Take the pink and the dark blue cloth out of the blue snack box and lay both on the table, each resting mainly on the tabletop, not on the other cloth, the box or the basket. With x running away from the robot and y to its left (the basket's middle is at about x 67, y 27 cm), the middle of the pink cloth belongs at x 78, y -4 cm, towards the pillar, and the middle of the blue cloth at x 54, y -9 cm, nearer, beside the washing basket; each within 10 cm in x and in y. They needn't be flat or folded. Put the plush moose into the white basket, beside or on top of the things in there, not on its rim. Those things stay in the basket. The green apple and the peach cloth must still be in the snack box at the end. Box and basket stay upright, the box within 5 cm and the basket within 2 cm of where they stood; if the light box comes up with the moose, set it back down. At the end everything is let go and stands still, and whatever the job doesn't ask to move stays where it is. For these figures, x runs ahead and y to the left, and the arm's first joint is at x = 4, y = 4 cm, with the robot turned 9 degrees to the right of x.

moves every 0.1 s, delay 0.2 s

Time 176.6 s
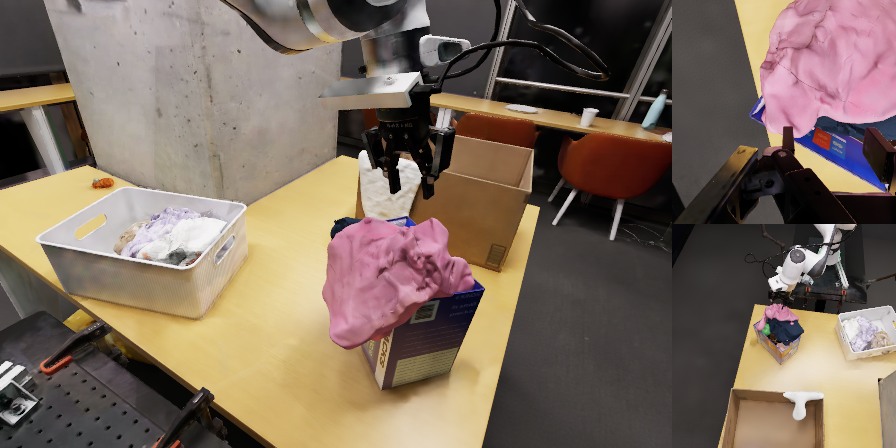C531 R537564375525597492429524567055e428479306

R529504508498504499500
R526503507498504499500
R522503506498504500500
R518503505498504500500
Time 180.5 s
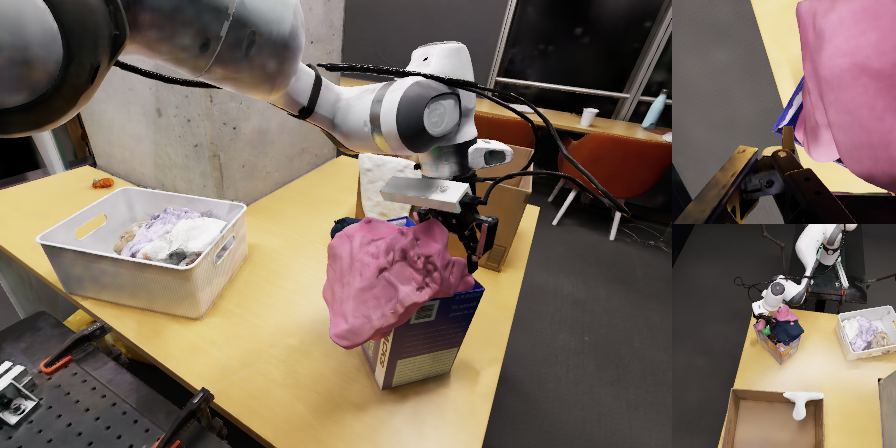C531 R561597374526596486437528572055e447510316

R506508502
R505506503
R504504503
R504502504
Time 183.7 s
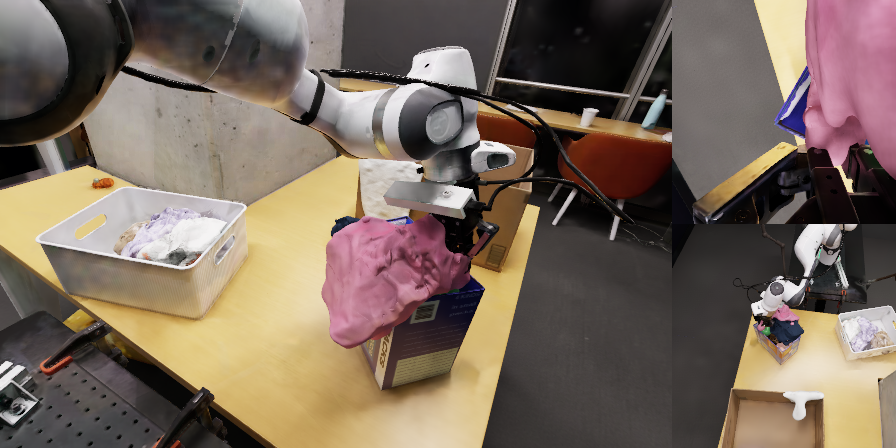C531 R563596375527596489436527572015e447509315

R481429486
R477427484
R474427482
R473428480
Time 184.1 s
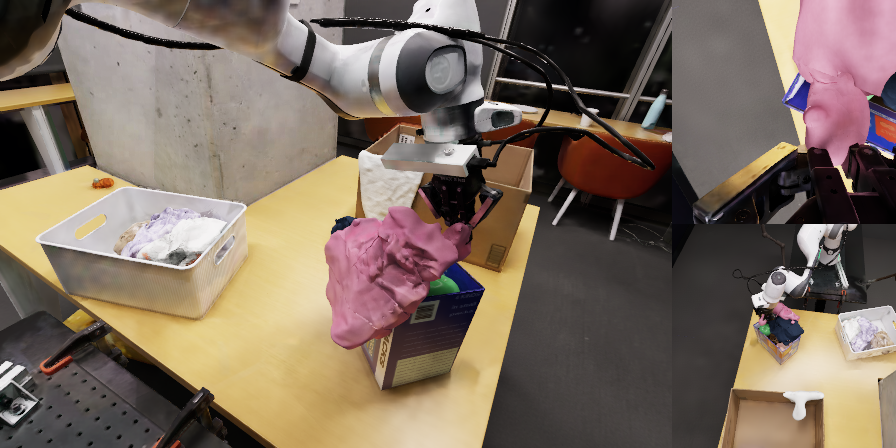C531 R559581375527596490436526572015e443501314

R472429477497501499490
R472430475497501499490
R471430473496501498490
R472430471496501498490
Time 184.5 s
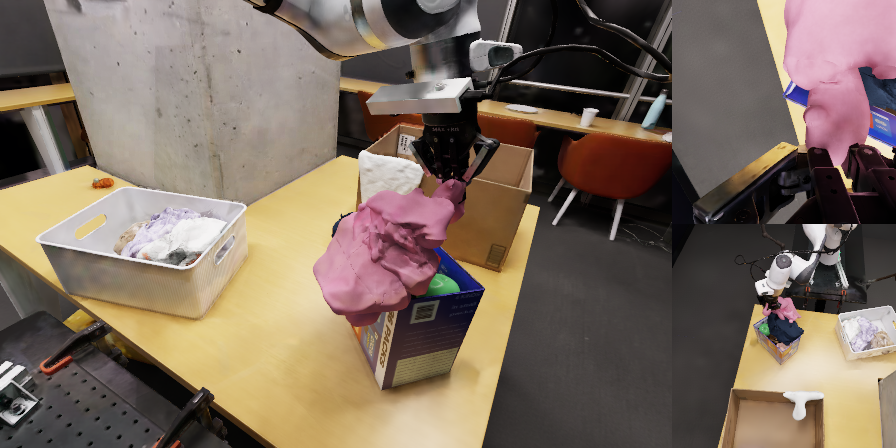C531 R551562374525596491435524572015e437488310

R472431471496501497490
R472432471496501497490
R472433471496501497490
R472433471496502497490
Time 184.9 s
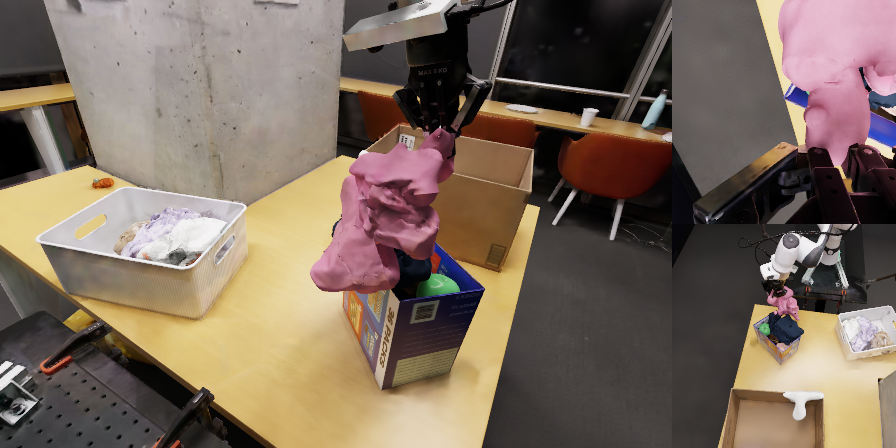C531 R541541370525596491435524572015e428477304

R483451475496502497490
R493469478496502497490
R502486482496502497490
R507494484496502497490
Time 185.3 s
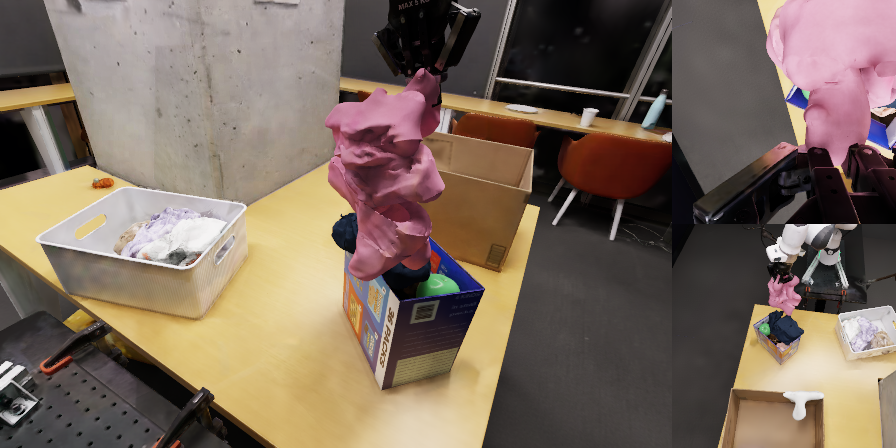C531 R532525367525596491434524572015e422471299

R509496485496502497490
R509493486497502497490
R508492490498502497490
R505493494
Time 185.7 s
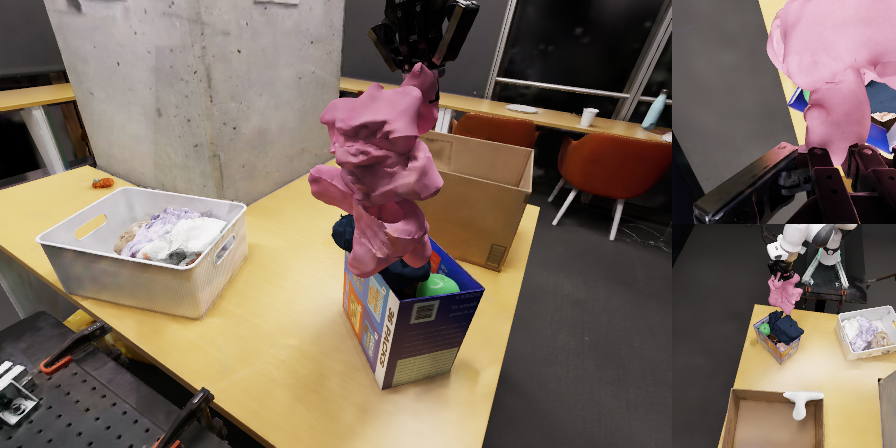C531 R532526365525596489435525572015e421470298

R502494498
R501495501
R500497502
R500499501
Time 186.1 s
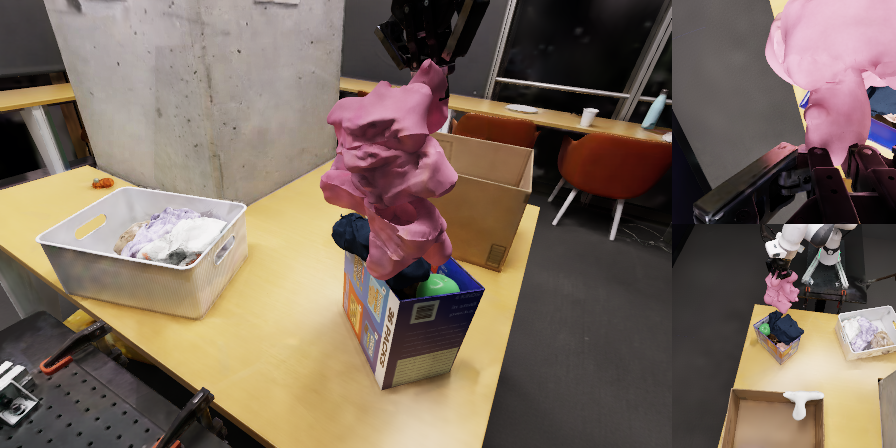C531 R534524362527596487436527572015e420470298

R501500501
hold
hold
hold
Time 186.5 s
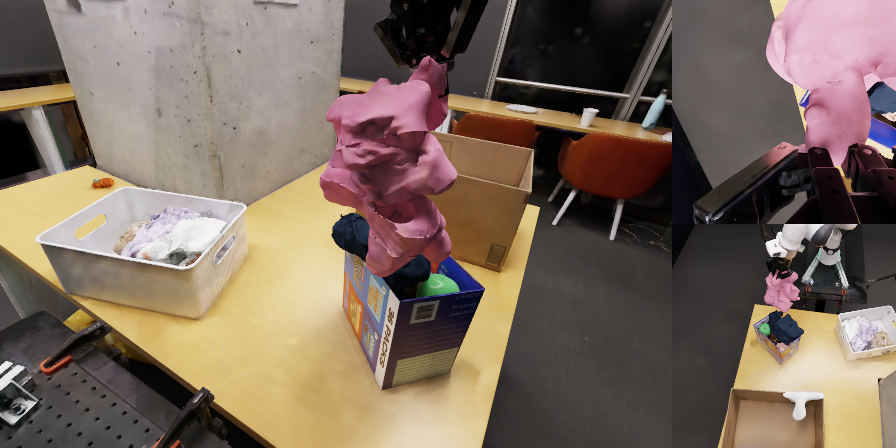C531 R534524363527595488436527572015e420470298

hold
hold
hold
hold
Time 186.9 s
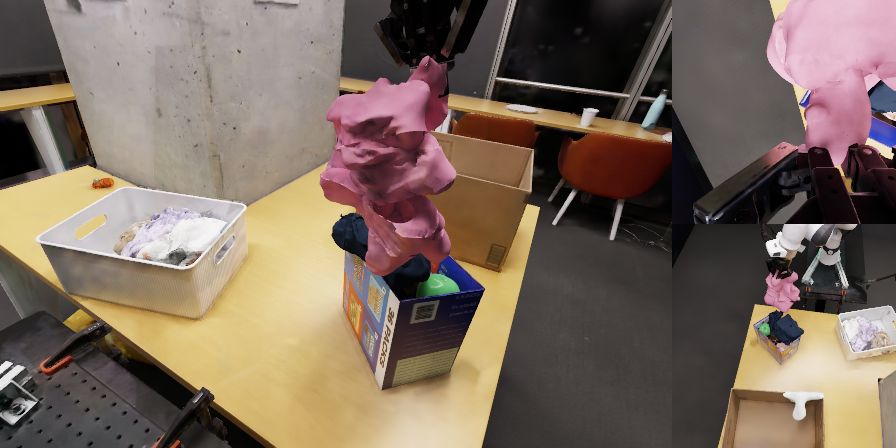C531 R534524363527595488436527572014e420470298

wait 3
R490501511
R480502522
R470502532
R474502526
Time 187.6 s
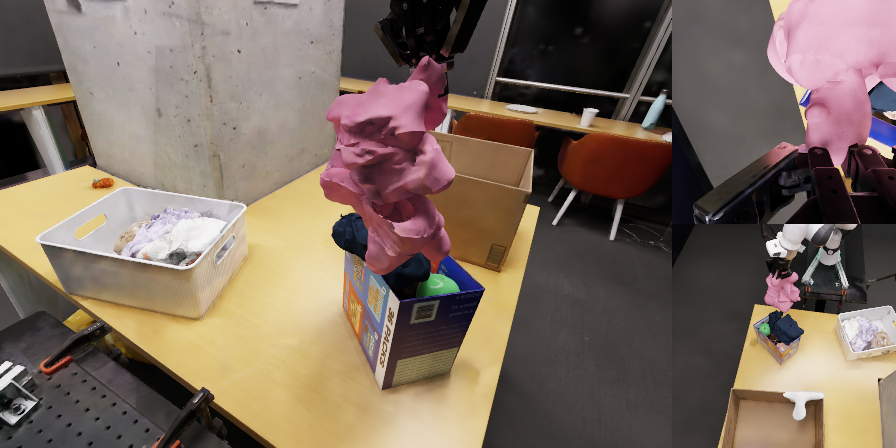C531 R533524364527595488437527572014e420470298

R472502526
R471503525500500500490
R467503528
R473503521
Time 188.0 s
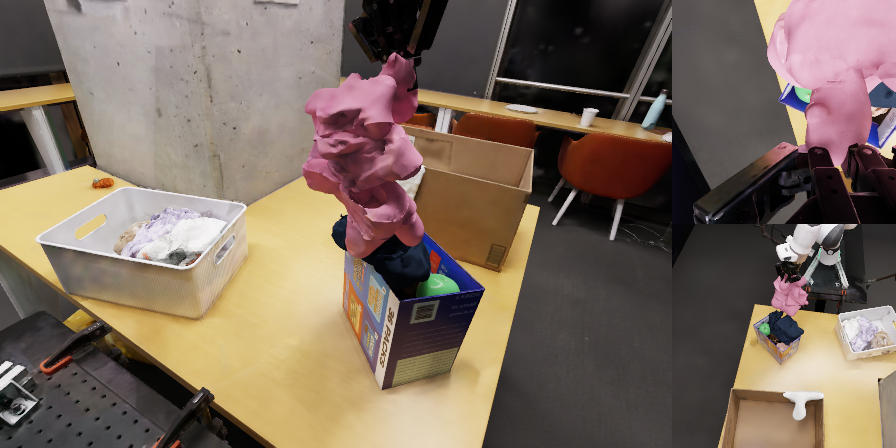C531 R525524373527595488437527572014e418470300

R471503522
R470503523500500500490
R466504527
R472503520
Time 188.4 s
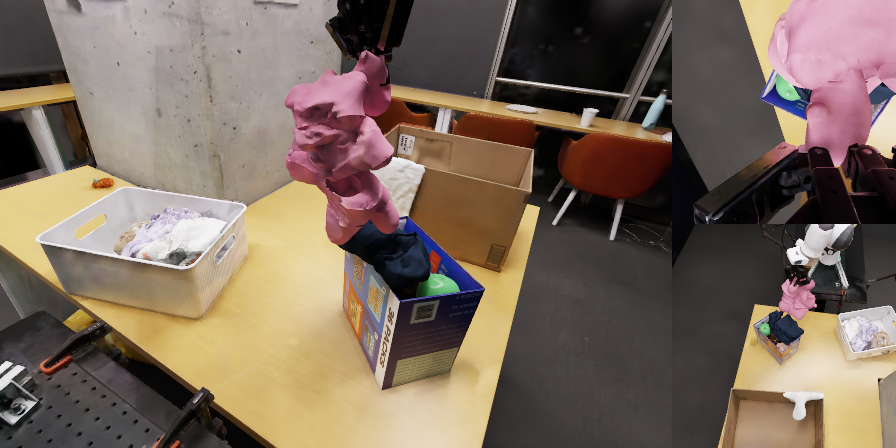C531 R516524382527595489437527573014e416470302

R471504521500499500490
R470504523
R467505527
R473504521
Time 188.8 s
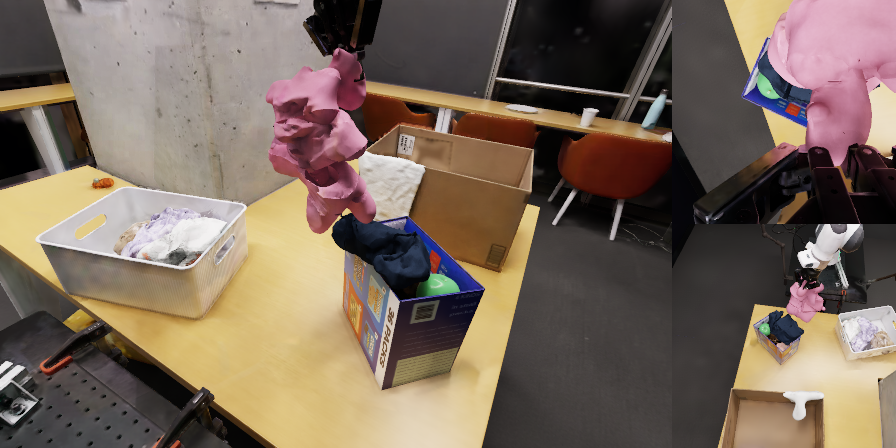C531 R509525389528595489437526573014e414470304

R473506523
R473508525500500499490
R471510530
R477508523
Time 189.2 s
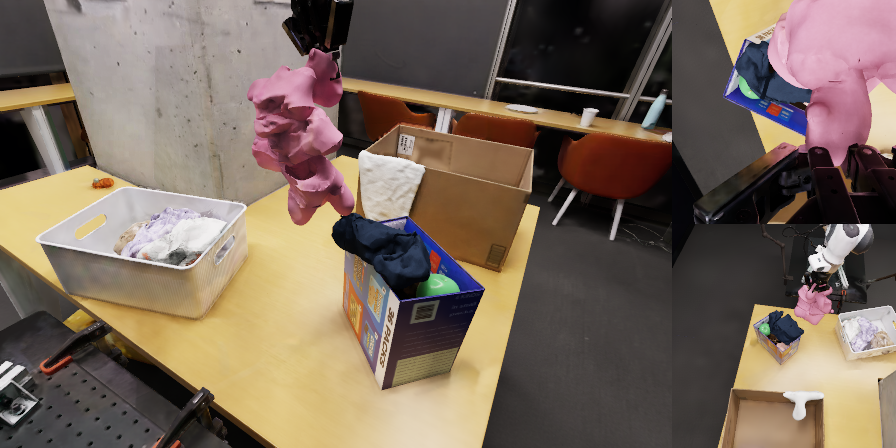C531 R500526397528596490436526572014e412470306

R478512525
R479516526
R477521530
R483517524
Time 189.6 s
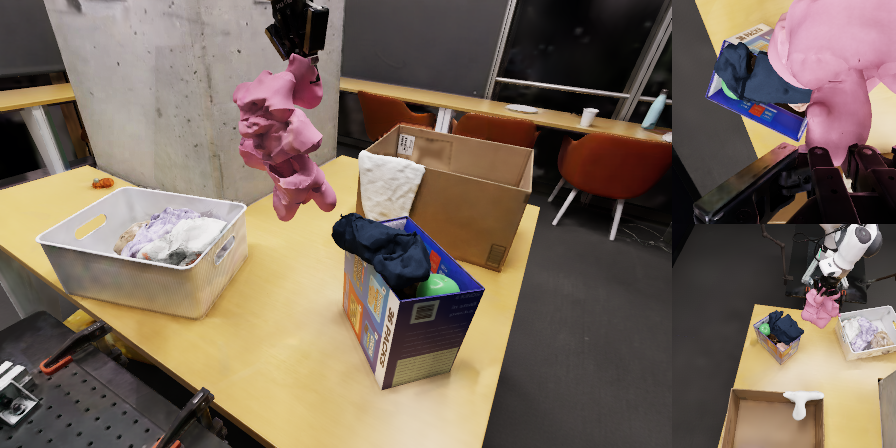C531 R492529404528595490437526573014e410471309

R485522525
R488527525502499499490
R488533527
R491526521
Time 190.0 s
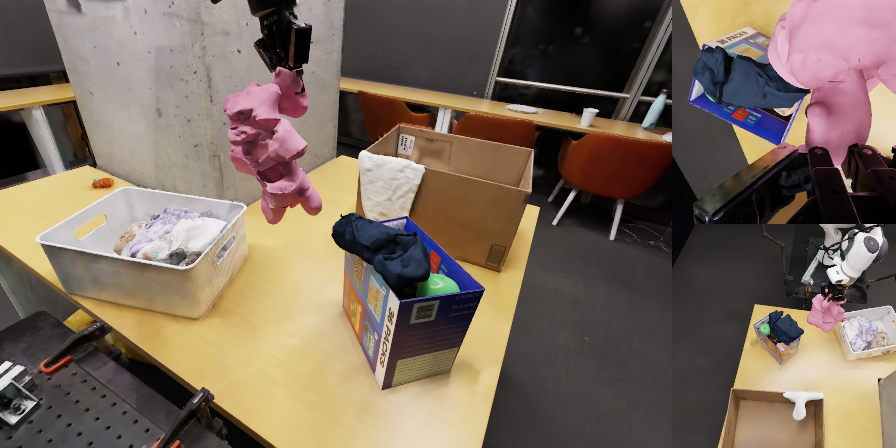C531 R486535411528595489437527573014e410474313

R492531518
R494535516
R495542516
R495534512
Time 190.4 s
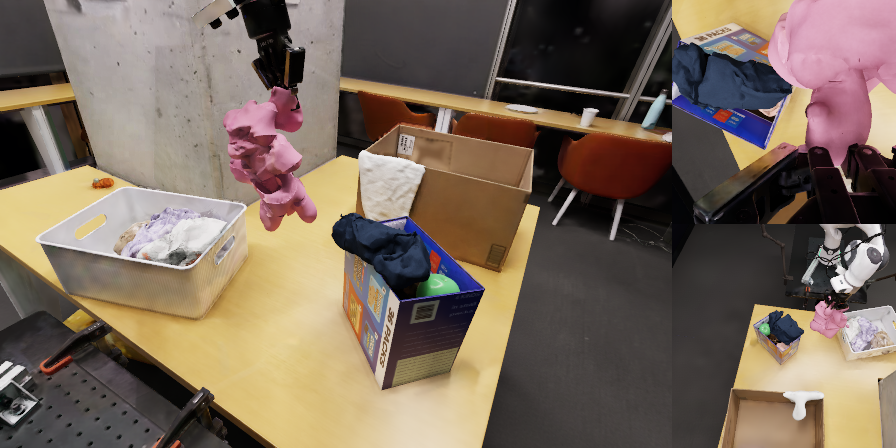C531 R484545418528595490437526573014e410477317

R497537510
R499538508
R500543508
R499534505
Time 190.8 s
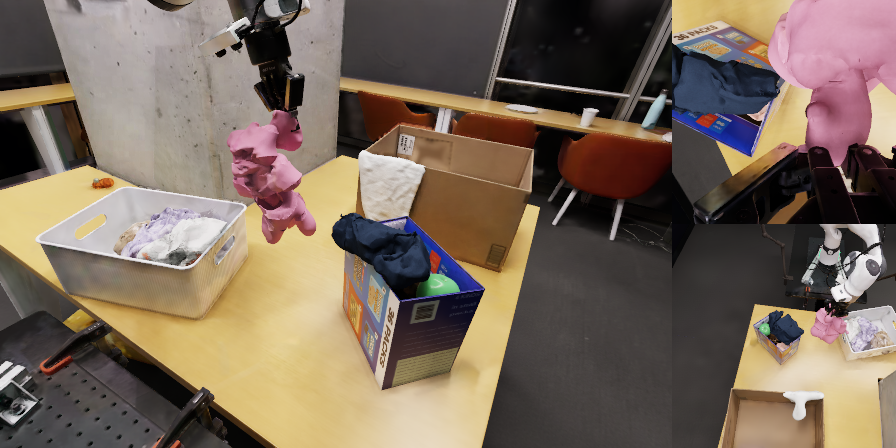C531 R483555421528595490437527573014e411480320

R501537505502499499490
R502539505
R503544505
R502534502
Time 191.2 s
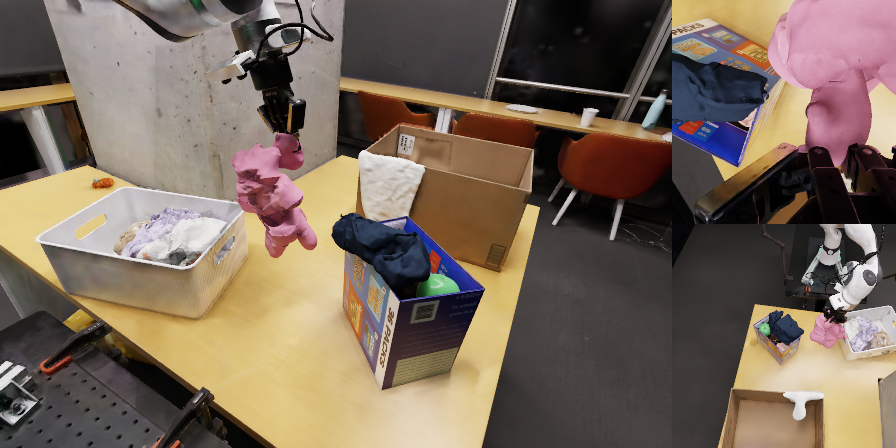C531 R484566423529595490437527573014e412483323

R504536502
R505538503
R505543504
R504535502
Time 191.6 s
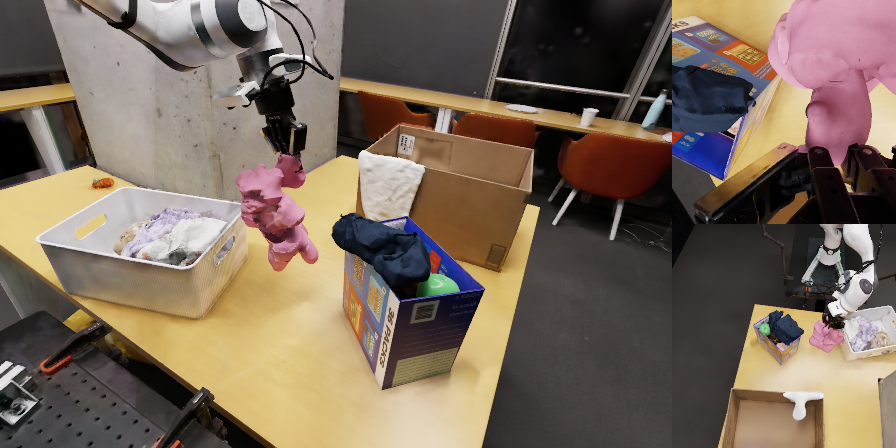C531 R485579425529595491436526573014e414488326

R505537503
R505538504502500499490
R506542505
R505533504
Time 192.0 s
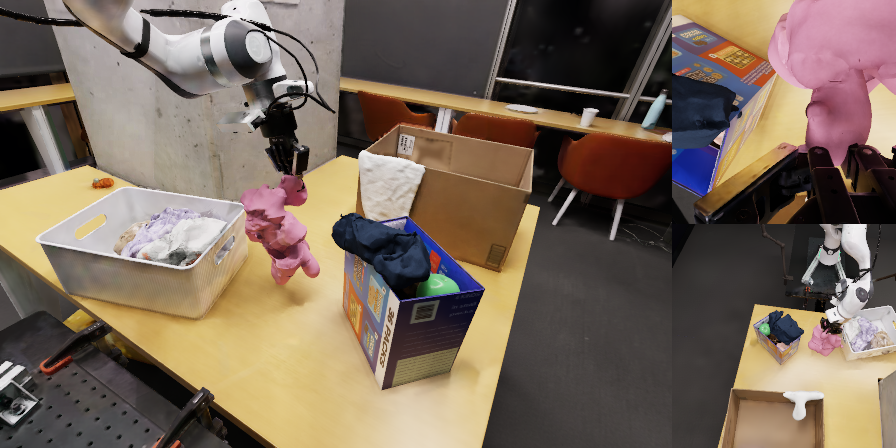C531 R486589426529595491436526573014e415492329

R506535505
R507537507
R509541509
R508533508
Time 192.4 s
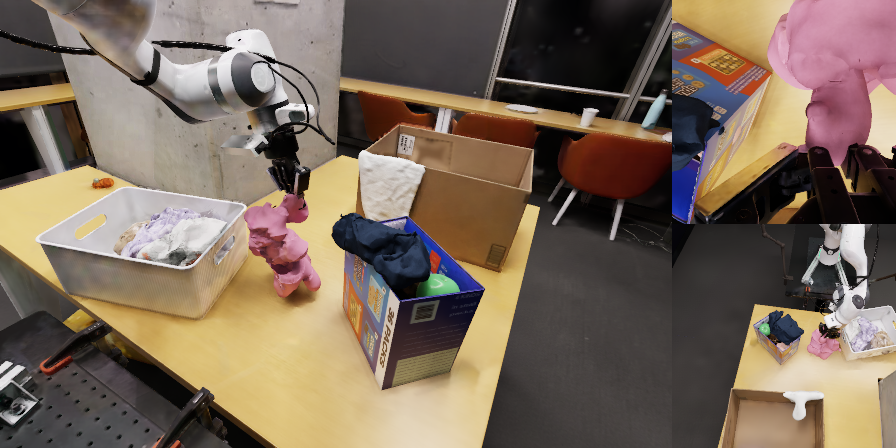C531 R486601427529595491437526573014e417497332

R509536508
R509538509502500498490
R509540510503500498490
R508533509503500498490
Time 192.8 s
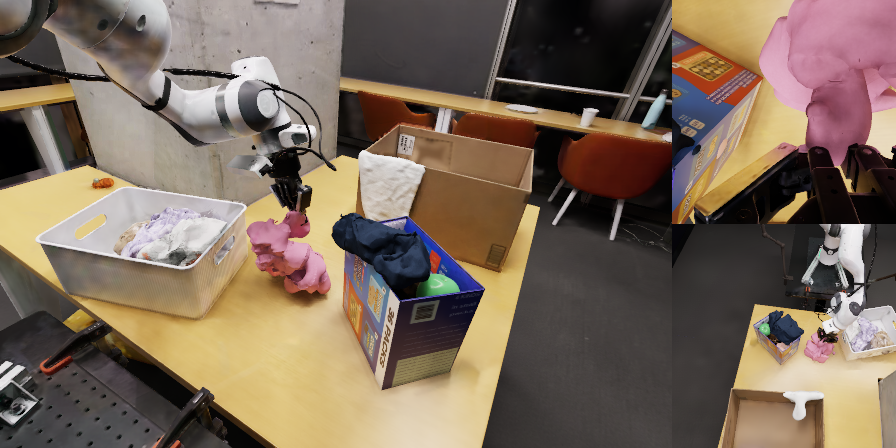C531 R487612428529595491437526573014e418504335

R508530508
R508525508
R507522508
R507519507
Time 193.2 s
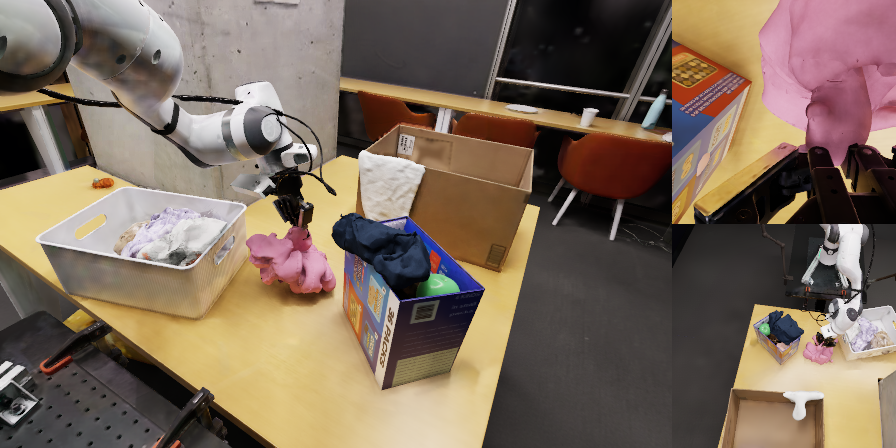C531 R489622430530595492437526573014e420510338

R507517506
R506514506
R506512505
R506510505
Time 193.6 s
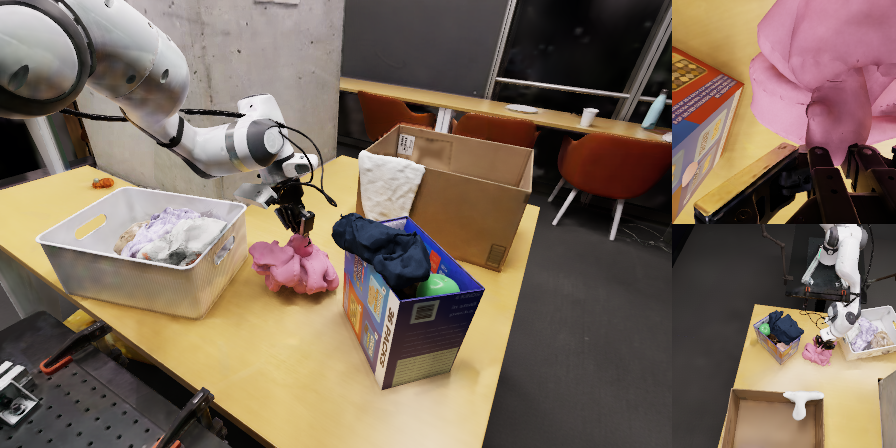C531 R489629431530595492437526573014e420516339

R505510504
R505510504
R505508504
R504506503
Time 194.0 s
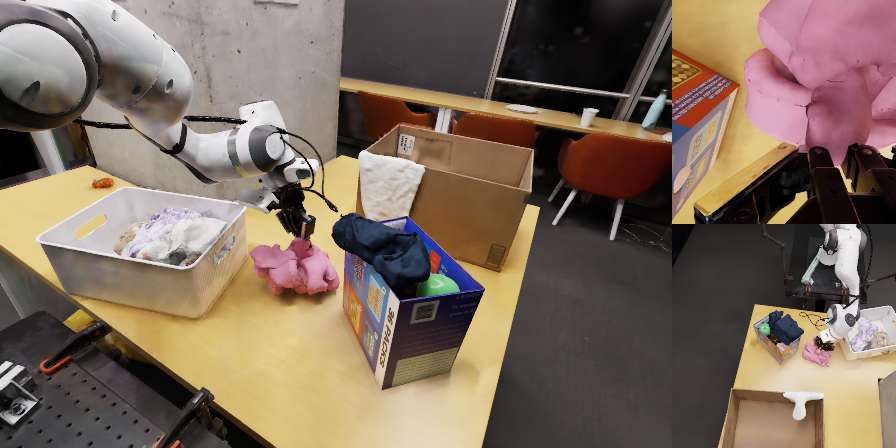C531 R490631431530595492437527573014e421518340

R504503503
R503502502
R503502502
R502502502
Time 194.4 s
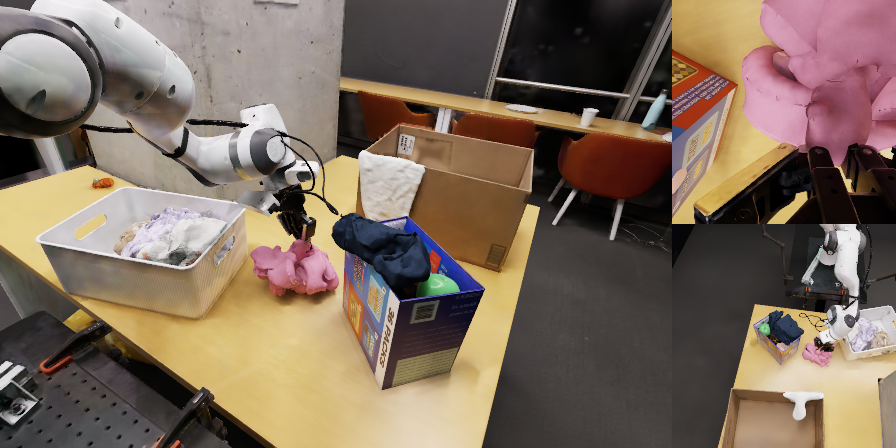C531 R490632432531595492437527573014e421520340

R502502501
hold
hold
hold
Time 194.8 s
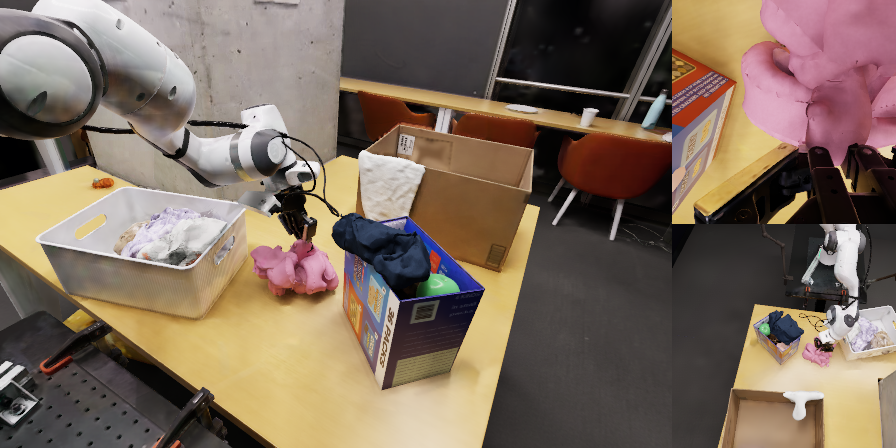C531 R491633432531595493437526573014e421520340

hold
hold
R499500500500500500540
R499500500500500500540
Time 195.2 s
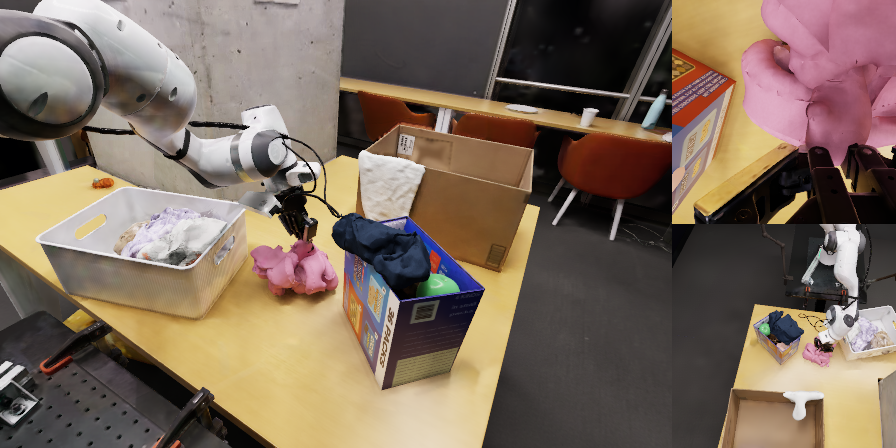C531 R491633432531595493437526573014e422520340

R499500499500500500540
R499500499500500500540
R499500499500500500534
R499500499500500500524
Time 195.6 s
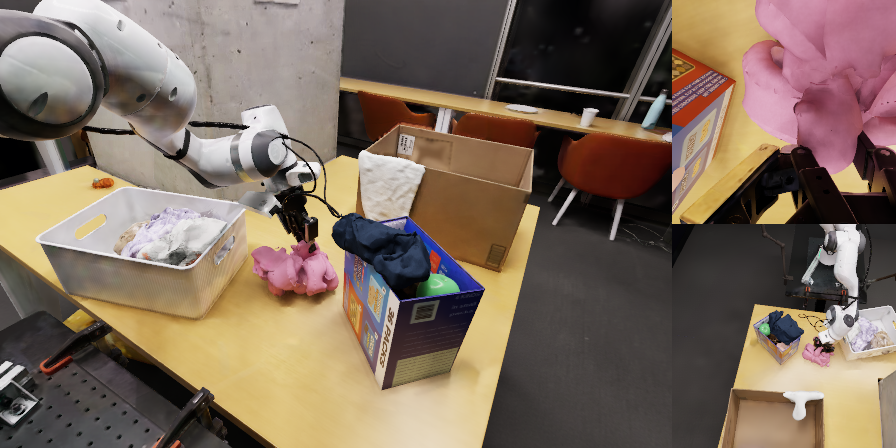C531 R491633432531595493437525573038e422520340

R499500499500500500515
R499500499500500500506
hold
hold
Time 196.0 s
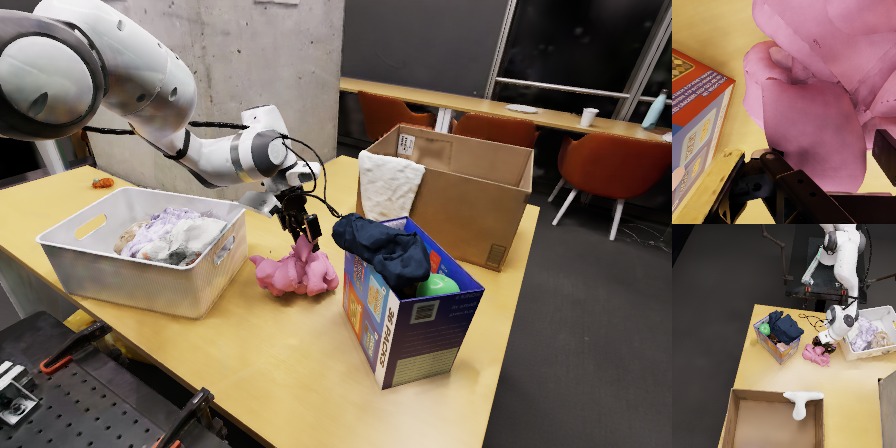C531 R491633433531595494437525574067e422520340

hold
hold
hold
hold
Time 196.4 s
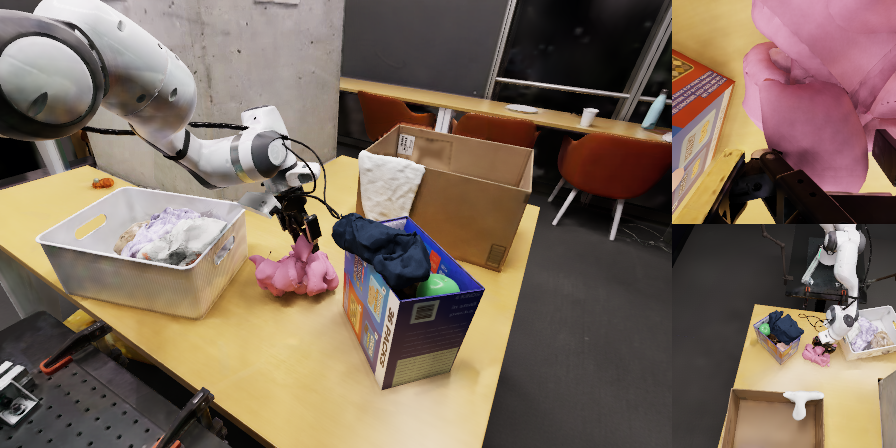C531 R491633432531595494437525574067e421520340

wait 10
R493478501
R486457502
R480438503
R476428501
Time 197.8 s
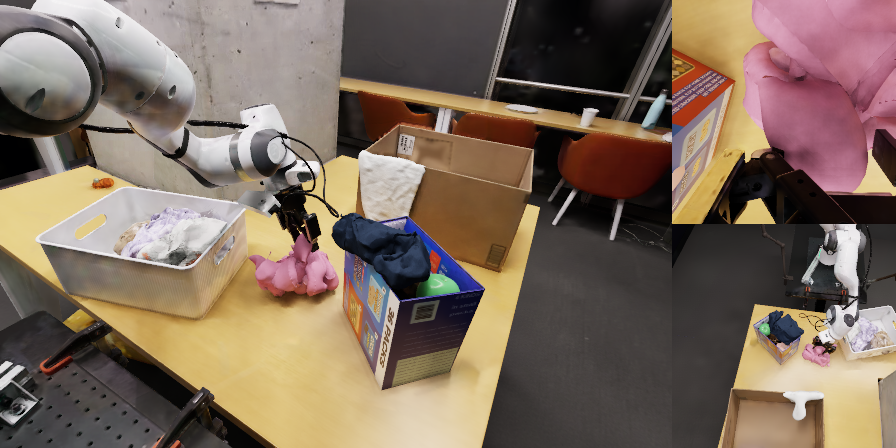C531 R490631433531595494437525574067e421518340

R475424496
R476426493
R483429485498501502500
R490432479
